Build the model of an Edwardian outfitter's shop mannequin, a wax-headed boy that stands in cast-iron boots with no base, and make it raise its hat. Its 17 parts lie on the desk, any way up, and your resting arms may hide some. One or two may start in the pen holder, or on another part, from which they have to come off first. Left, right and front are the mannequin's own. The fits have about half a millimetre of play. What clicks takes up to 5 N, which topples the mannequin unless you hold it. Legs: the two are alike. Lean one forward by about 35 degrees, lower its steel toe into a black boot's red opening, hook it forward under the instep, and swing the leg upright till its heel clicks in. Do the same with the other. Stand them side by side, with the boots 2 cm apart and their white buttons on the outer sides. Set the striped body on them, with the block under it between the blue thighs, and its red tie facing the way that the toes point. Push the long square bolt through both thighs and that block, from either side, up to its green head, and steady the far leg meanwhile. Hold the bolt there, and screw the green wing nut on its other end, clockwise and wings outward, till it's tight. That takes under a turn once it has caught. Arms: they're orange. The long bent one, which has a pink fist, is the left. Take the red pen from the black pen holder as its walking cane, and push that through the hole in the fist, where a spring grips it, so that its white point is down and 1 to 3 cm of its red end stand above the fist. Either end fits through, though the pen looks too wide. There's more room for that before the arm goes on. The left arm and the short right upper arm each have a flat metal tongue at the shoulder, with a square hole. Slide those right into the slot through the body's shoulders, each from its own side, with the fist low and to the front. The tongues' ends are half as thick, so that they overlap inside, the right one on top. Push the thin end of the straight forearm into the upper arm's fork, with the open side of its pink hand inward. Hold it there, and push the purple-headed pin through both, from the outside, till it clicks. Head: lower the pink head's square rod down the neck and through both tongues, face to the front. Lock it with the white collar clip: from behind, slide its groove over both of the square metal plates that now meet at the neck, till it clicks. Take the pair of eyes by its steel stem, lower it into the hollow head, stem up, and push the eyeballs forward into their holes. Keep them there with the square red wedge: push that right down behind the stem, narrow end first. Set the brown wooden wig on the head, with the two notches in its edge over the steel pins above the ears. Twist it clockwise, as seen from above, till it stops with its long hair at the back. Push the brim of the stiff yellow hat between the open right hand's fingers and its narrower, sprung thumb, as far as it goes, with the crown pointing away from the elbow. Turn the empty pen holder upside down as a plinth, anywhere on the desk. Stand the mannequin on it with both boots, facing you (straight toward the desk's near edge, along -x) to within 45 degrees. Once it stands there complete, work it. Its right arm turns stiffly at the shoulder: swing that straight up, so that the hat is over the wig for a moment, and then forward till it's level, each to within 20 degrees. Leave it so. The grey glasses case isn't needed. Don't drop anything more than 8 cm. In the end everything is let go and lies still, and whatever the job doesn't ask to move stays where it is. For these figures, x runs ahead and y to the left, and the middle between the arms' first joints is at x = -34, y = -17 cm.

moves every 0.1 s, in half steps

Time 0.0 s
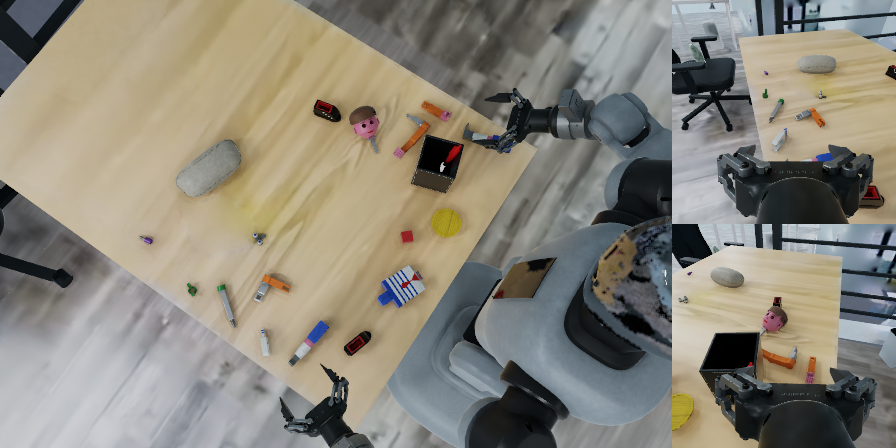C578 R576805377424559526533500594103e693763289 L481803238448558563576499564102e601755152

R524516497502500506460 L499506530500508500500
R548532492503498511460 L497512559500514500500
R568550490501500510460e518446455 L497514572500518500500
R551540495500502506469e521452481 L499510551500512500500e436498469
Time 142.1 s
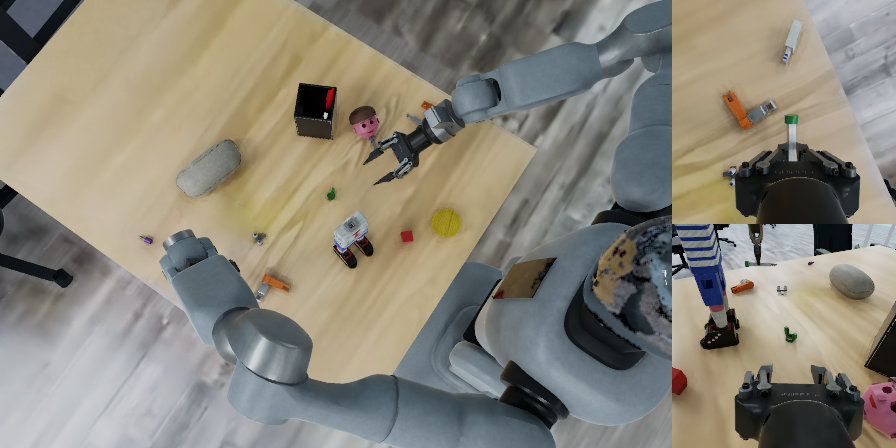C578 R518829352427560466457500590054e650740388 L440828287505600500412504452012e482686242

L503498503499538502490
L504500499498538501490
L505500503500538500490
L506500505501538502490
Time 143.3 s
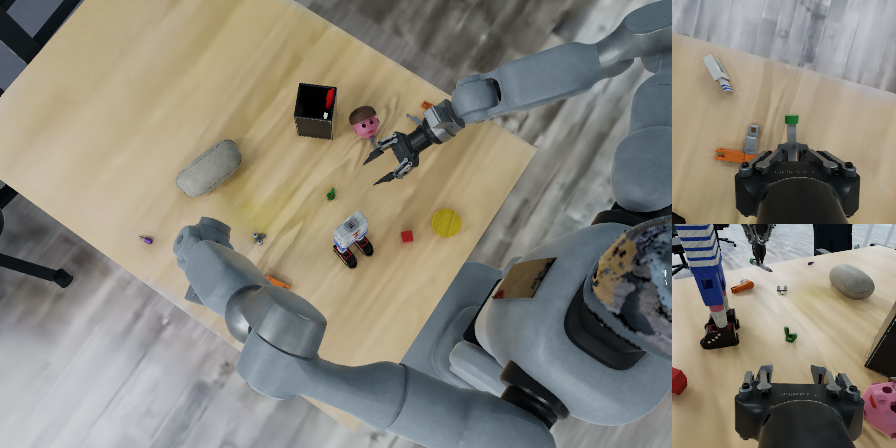C578 R518829352427560466457500590054e650740388 L441829289499600494406500533012e485684249

L506512507502506499490
L502514501500502500490
L504516501e487518483
L502514501500502500490e485518479
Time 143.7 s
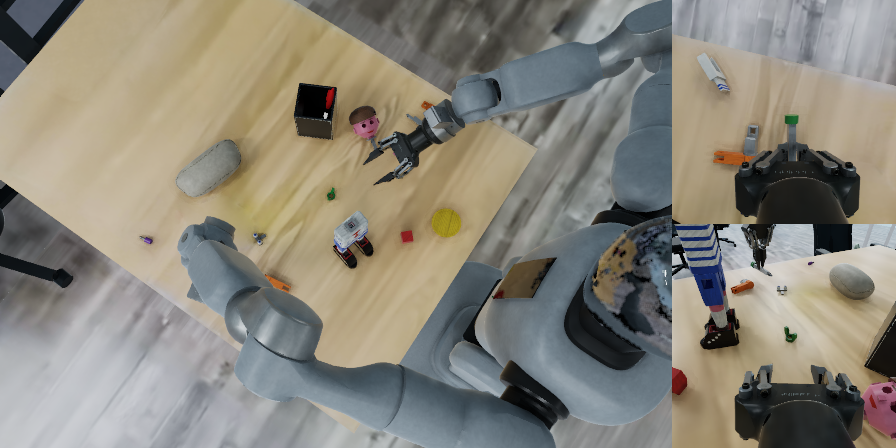C578 R518829352427560466457500590054e650740388 L442832289498600494407500535012e484686248

L501510504
L501504502
hold
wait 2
L500508500502502499490
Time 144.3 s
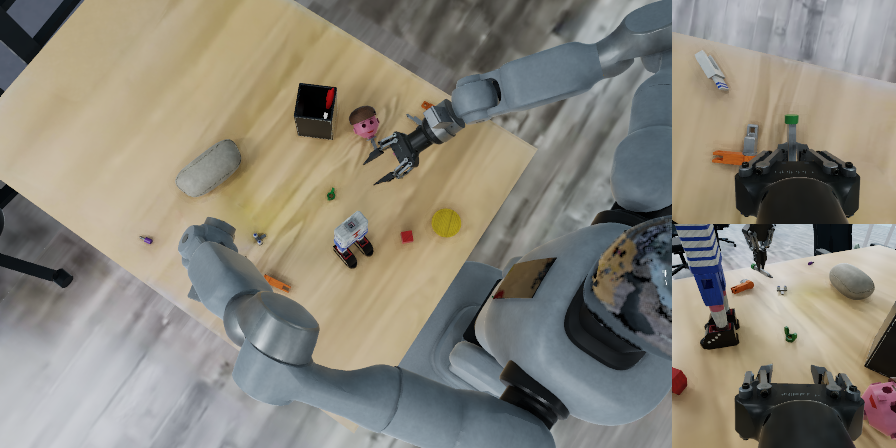C578 R518829352427560466457500590054e650740388 L442833290498600495407500536012e483687247

L499516498
L501518498504502499490
L502510499e490510482
L502508499e490510482
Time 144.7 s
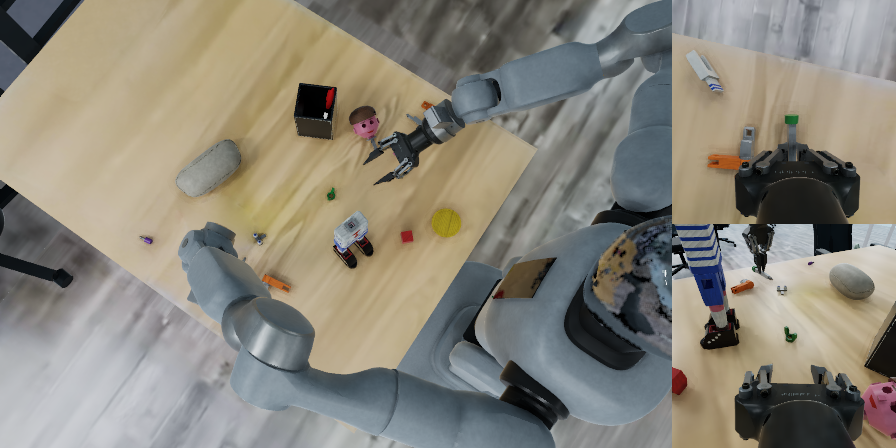C578 R518829352427560466457500590054e650740388 L441835290498600497407499537012e482689246

L504512501
L504516499
L499514498502502501490
L500508500
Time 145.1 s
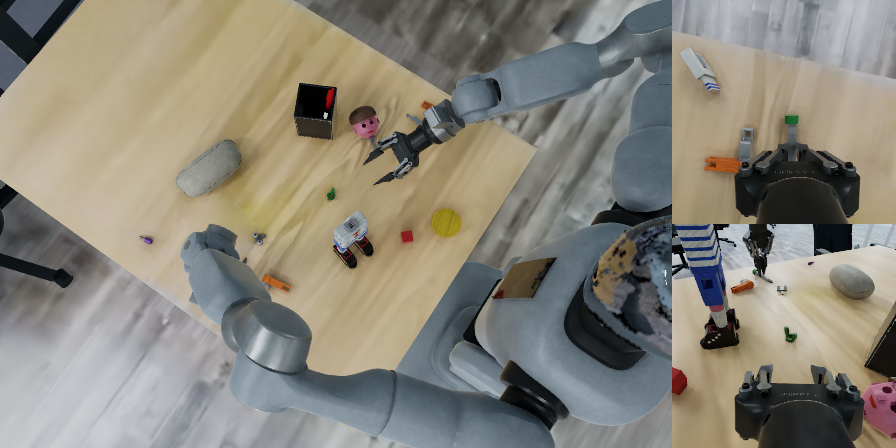C578 R518829352427560466457500590054e650740388 L441837290498600497407499537012e481691245

L504504499
L504502501
L504502501
L504502501
L504500501
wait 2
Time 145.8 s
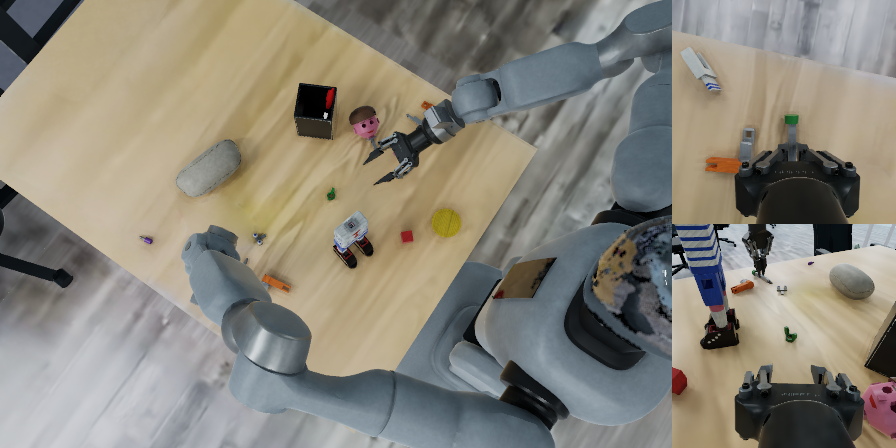C578 R518829352427560466457500590054e650740388 L441838290498600498407499538012e481691245

hold
hold
L500500500500500500526
L500500500500500500526
L500500500500500500522
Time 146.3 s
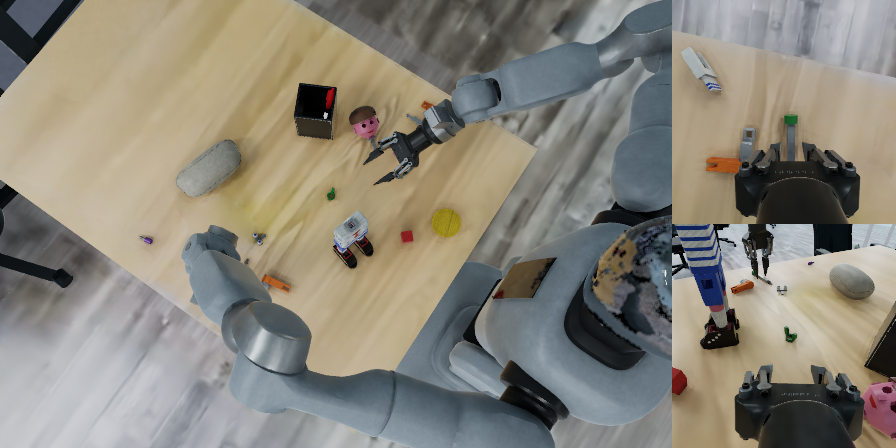C578 R518829352427560466457500590054e650740388 L442838290498600498407499538033e481691245

L500500500500500500507
hold
hold
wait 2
L500482500
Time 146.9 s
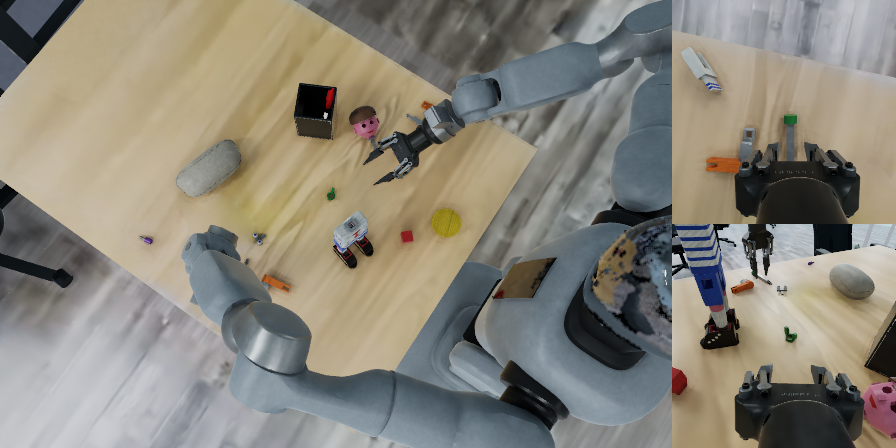C578 R518829352427560466457500590054e650740388 L442837290498600498407499538037e480691244

L500464500
L495462491511498495500
L494472479524498489500
L490488467529498487500
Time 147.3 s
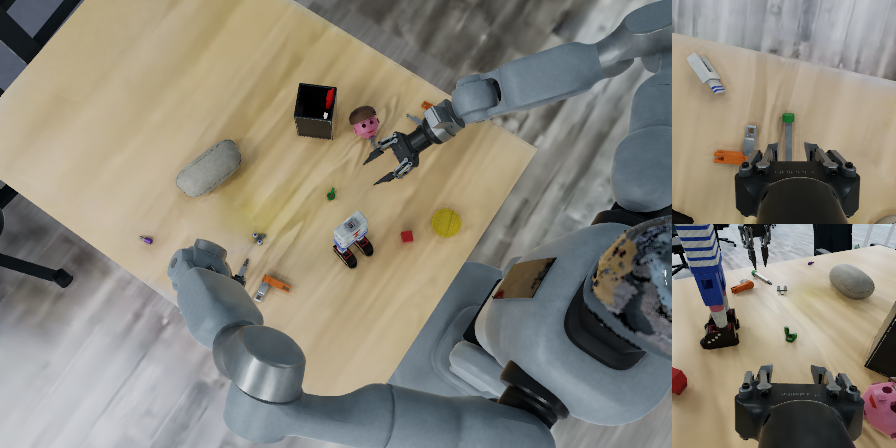C578 R518829352427560466457500590054e650740388 L440831289503599510407499537037e479687234

L493498471531500486500
L493502471533500486500
L491502469533498486500
L486502469531498486500
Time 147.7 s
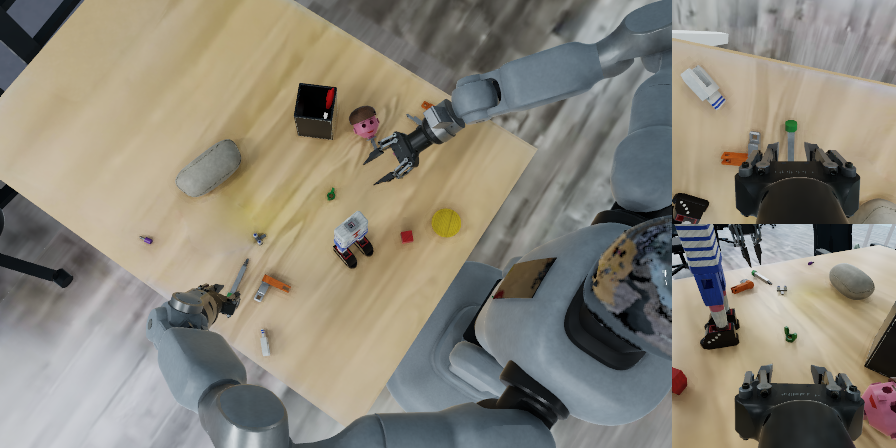C578 R518829352427560466457500590054e650740388 L440830283513593534407500538037e476692216

L485500471532500488500
L483500472532498488500e495556428
L483500470531498486500e497564436
L481500472534498488500
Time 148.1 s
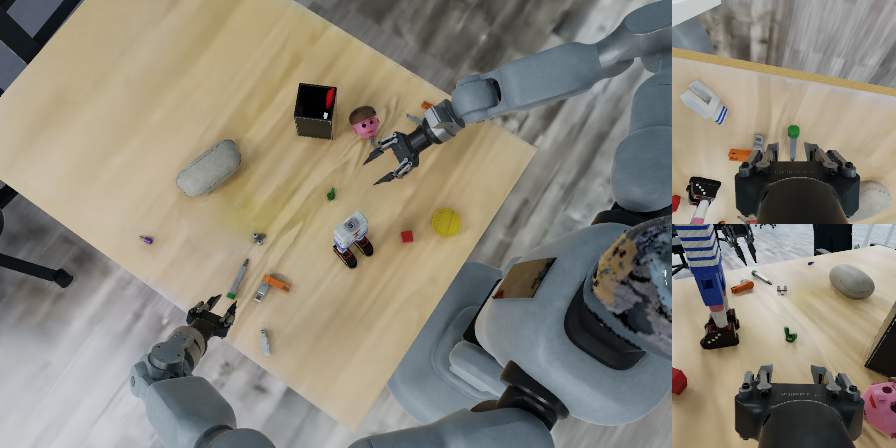C578 R518829352427560466457500590054e650740388 L439830279523580555408500538037e475703203

L477500473532498488500
L483504478517498493500
L480502483513498496500
L486494489519500494500e506552473
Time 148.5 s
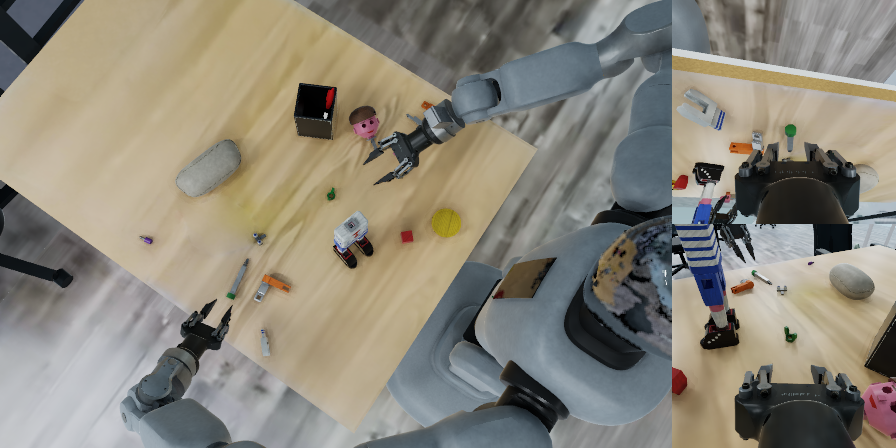C578 R518829352427560466457500590054e650740388 L437829276528568567408500538037e476713199

L487504477517498495500e509558468
L485502484513496496500
L490506495513498496500
L494510500515500495500
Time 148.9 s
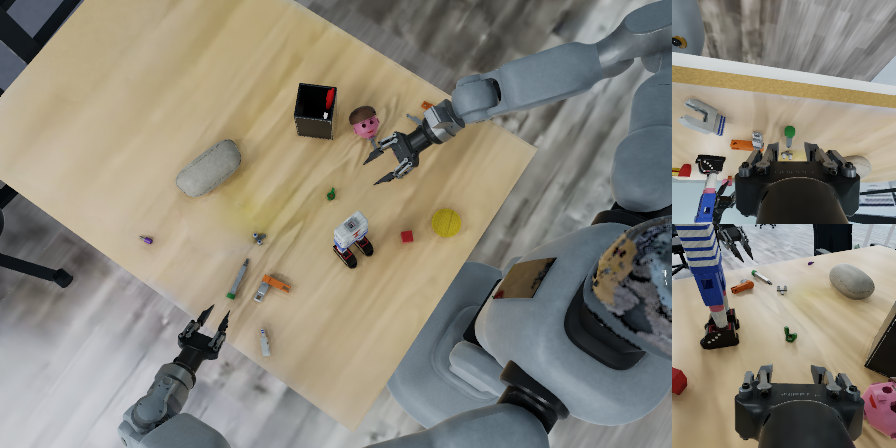C578 R518829352427560466457500590054e650740388 L436830274530559575407500537037e477723195

L498516499513500494500e508564500
L493512498508500498500e510548493
L491504497
L493500496
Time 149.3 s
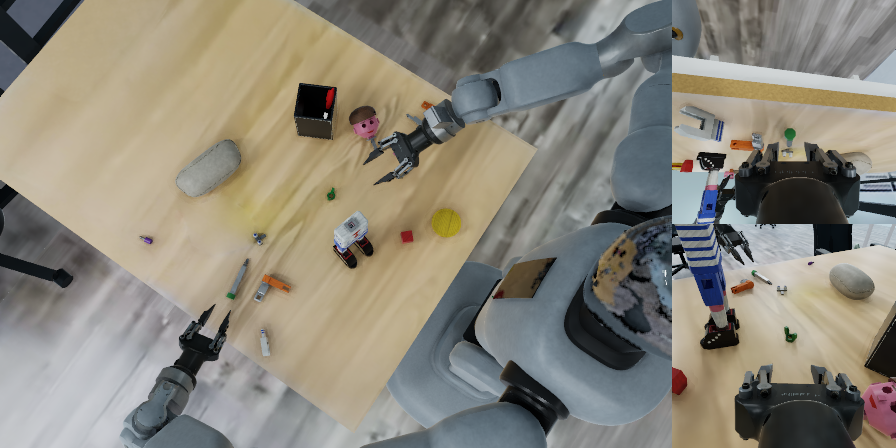C578 R518829352427560466457500590054e650740388 L435831274531554578407499538037e478730195

L497500497
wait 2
L503510511
L508518520
L515522523
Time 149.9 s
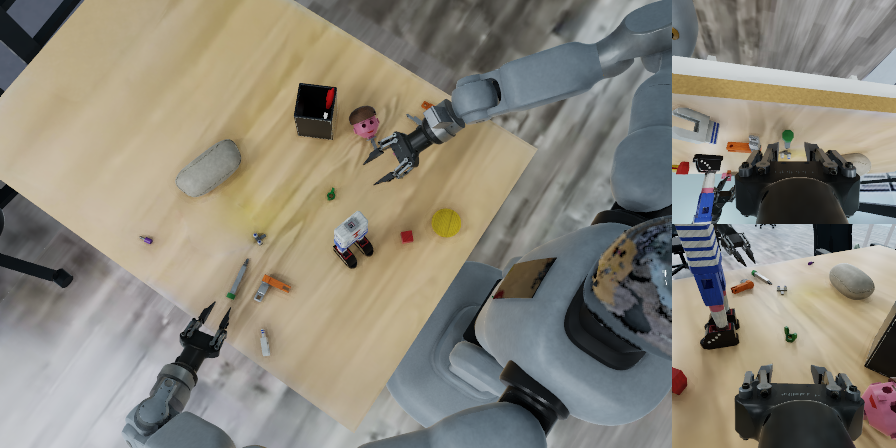C578 R518829352427560466457500590054e650740388 L436833276530554578407499537037e478731196

L514520519499504498500
L509514510e506522498
L503508510e507520489
L498504509
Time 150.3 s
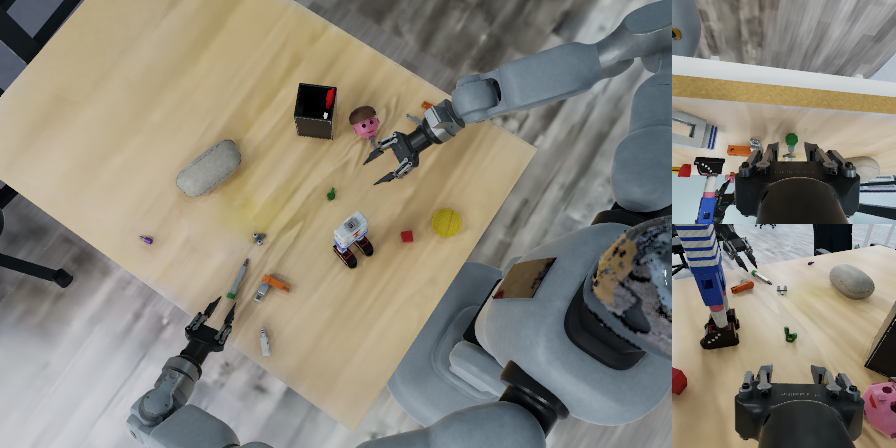C578 R518829352427560466457500590054e650740388 L438835279532554578408499539037e478735197

L503508510
L505510511
L506510513
L507510510e505514494
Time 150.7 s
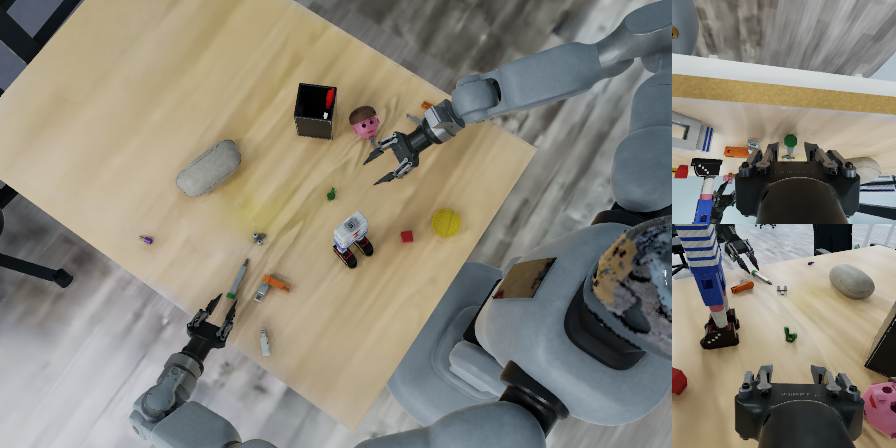C578 R518829352427560466457500590054e650740388 L438837281532554577408499539037e479736197

L504508507e507514489
hold
hold
hold
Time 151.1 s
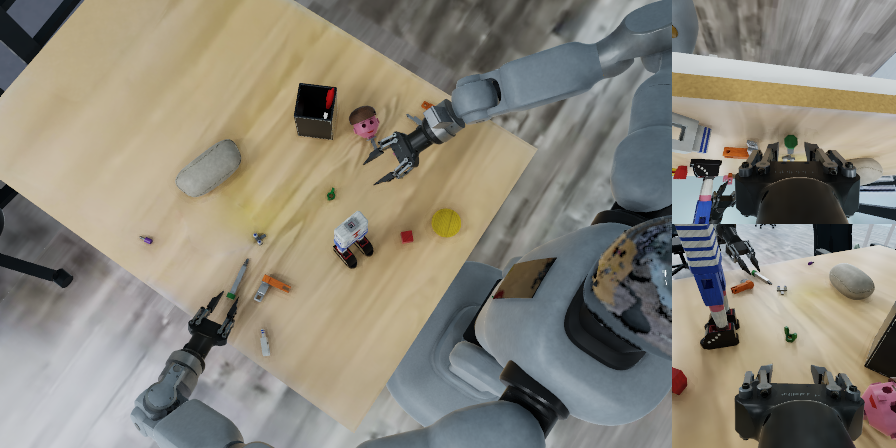C578 R518829352427560466457500590054e650740388 L439837282532554578408499539037e479738196

L499502496
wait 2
L499500498500498500463
L499500498500498500464
L502500501500500500475
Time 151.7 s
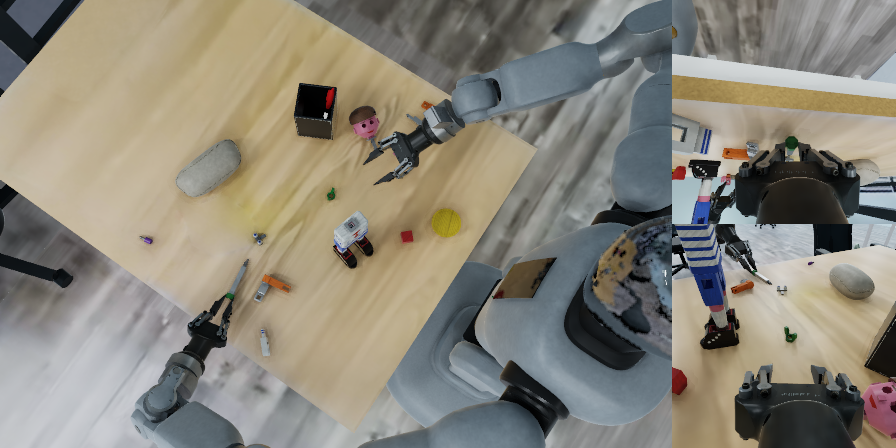C578 R518829352427560466457500590054e650740388 L438837281531554578407499538018e479737196

L503500503500502500483
L503500503500502500483
L503500503500500500483
hold
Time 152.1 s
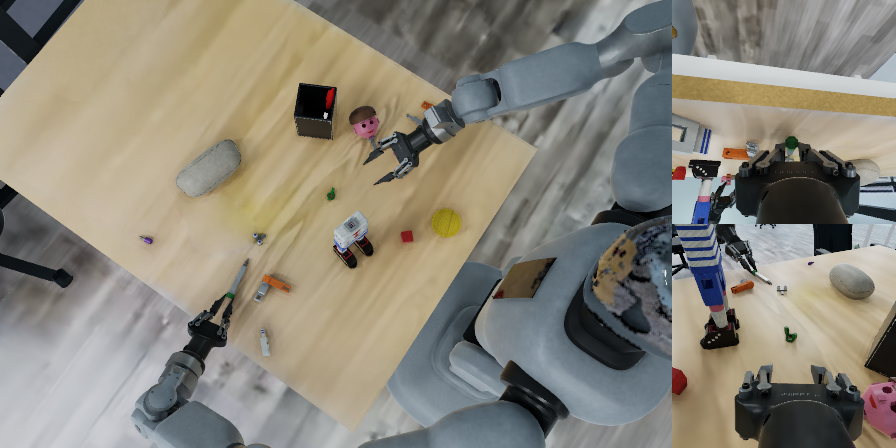C578 R518829352427560466457500590054e650740388 L438837281531554578407499538018e479737196

hold
hold
hold
R503480474496494507465 L500488500
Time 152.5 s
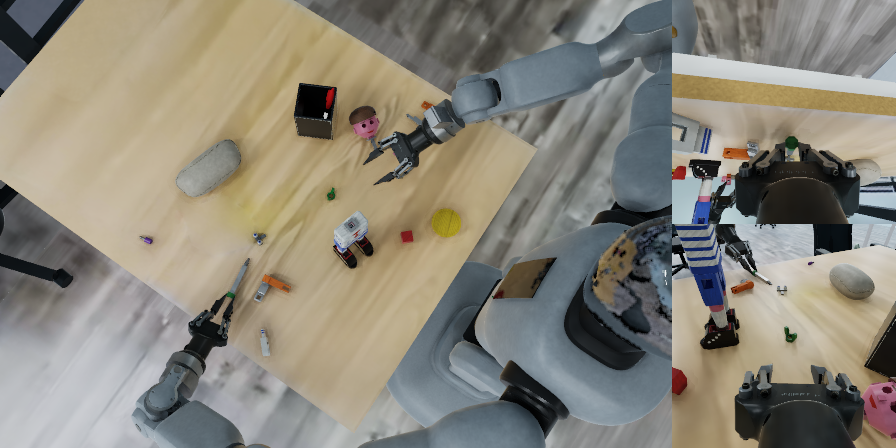C578 R517828351427559465456500590049e650739388 L439837281532554578407500538018e479737195

R506462450492488515465 L500474500
R509462447489488514475 L499470502
R511456440488486516492 L529452506501510496490
R512446429485482519500 L554432507502520493490e505476467
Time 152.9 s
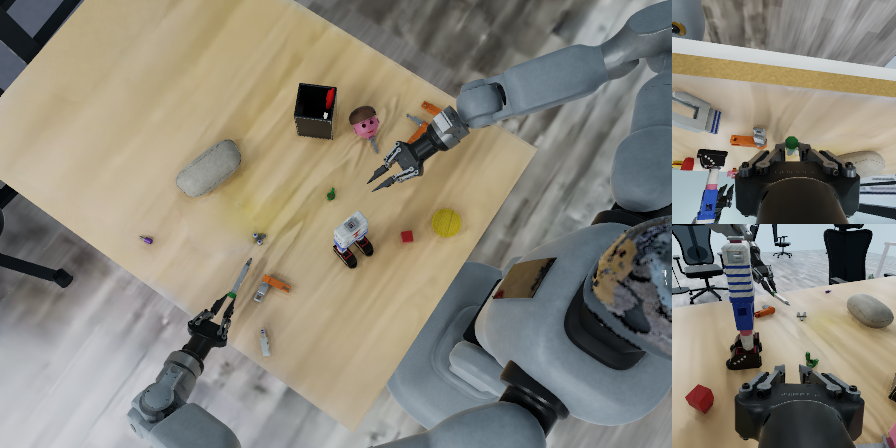C578 R518819340425546453448501585019e652739387 L442830281536555576409501542018e479732192

R511452434486484517500 L562436511505522494490e507484469
R509460447490488516500 L565450516505522494490
R508462450491488513500 L571460512503524495490
R507476467494492508500 L543470510503514497490
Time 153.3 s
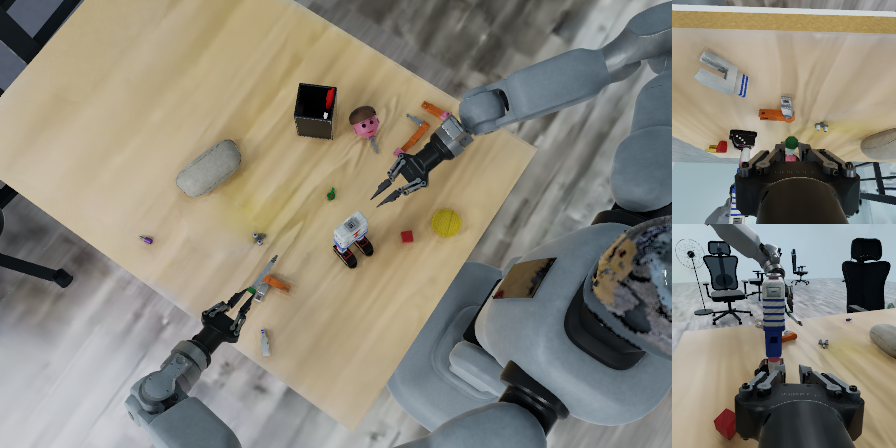C578 R520811329425535444440501580019e652740387 L454820283549552570417503555018e480729188

R498482467494492508500e498518494 L542474508504514499490
R491482457494492508500e492528494 L556468506502520499490
R486480452493492511500 L568460511502524499490
R490486467496494507500 L546472507502516499490e505502490
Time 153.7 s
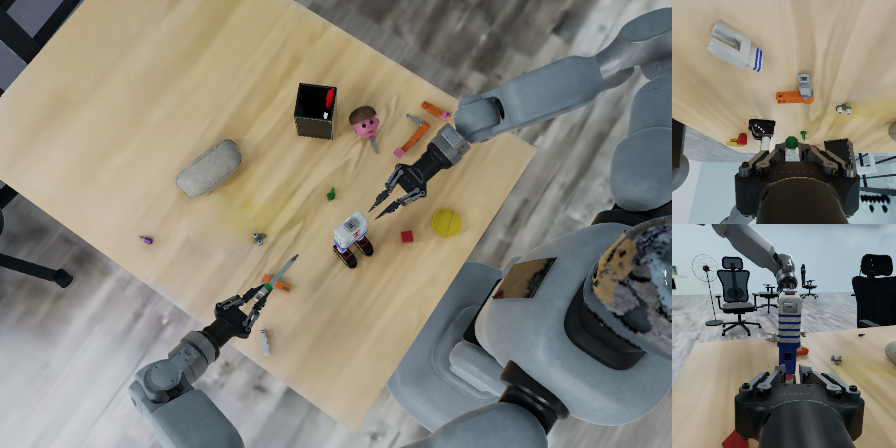C578 R518807321426528438436500577019e651743386 L464814284558551564425503566018e480726186

R498496486 L543476506502516499490e505504490
L546474507502516499490
L547472511502516501490
L538476507502514501490
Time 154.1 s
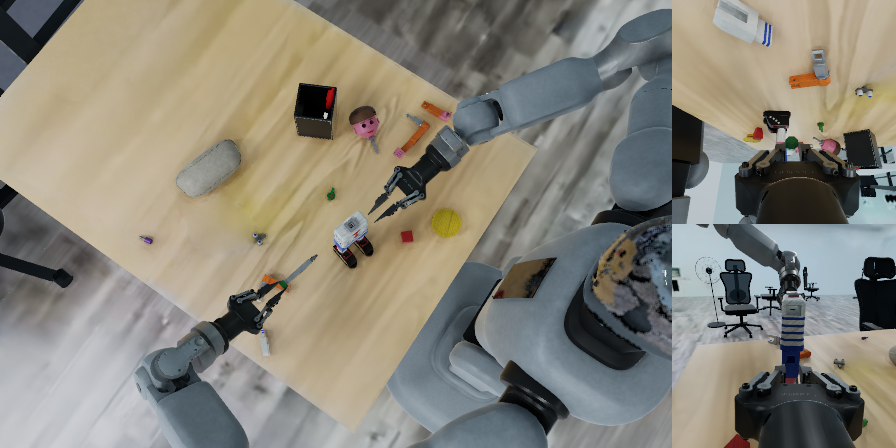C578 R518807320427527438435500576019e650744386 L473810285564551558432502573018e481725185

L531480505502512499490
L520488504500508500490
L515492508
L516494512
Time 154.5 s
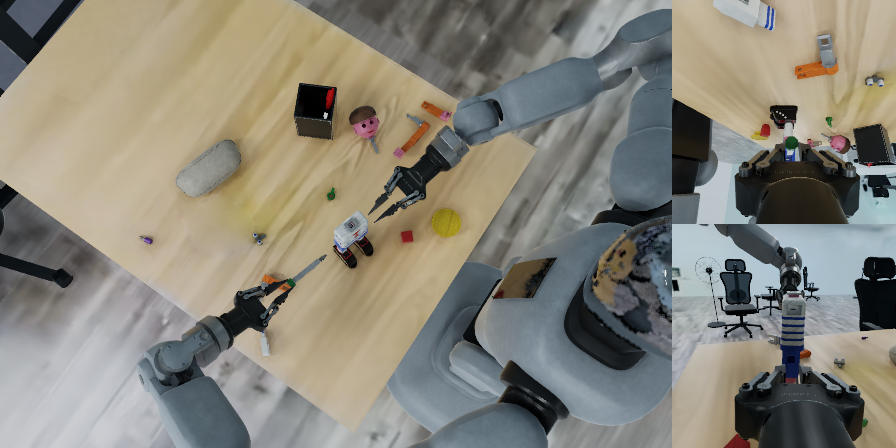C578 R518807320427527438435500576019e651744386 L477808286566551555435502576018e480724185

L516496510
L513498509
L512498507502502499490
L512496507
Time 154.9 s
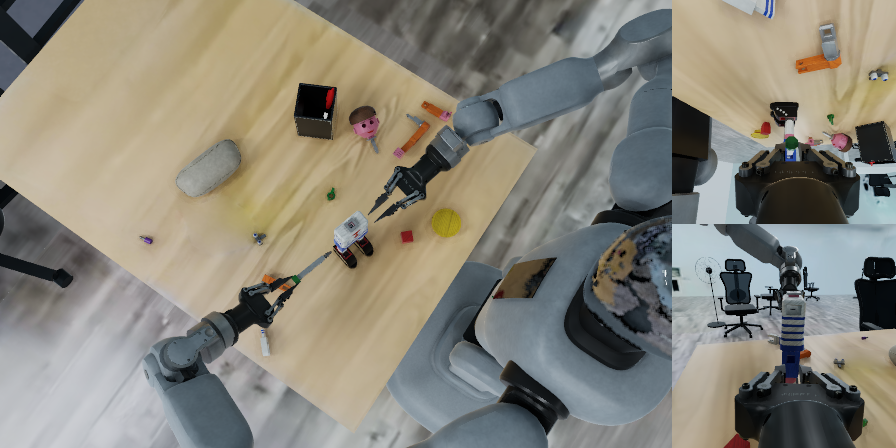C578 R518807320427527438435500576019e651744386 L479807287567551555436502576018e481724185

L512498507
L510498505
L505498503
L500500500
